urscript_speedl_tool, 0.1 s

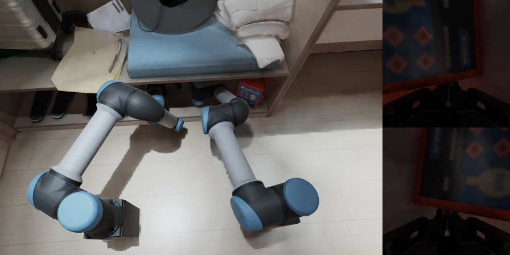R -150 1116 998, -66 43 62, -31 -90 29, 1. L -286 1118 920, -32 43 85, 15 90 -40, 1. Camera 1175, -1 89 46, 100 1 0

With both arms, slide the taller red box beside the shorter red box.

speedl(in_tool([0.000, 0.000, 0.000, 0.00, 0.00, 0.00]), a=5) # right
rq_move(254) # right
speedl(in_tool([0.004, -0.001, 0.002, 0.00, 0.00, 0.00]), a=5) # left
rq_move(255) # left
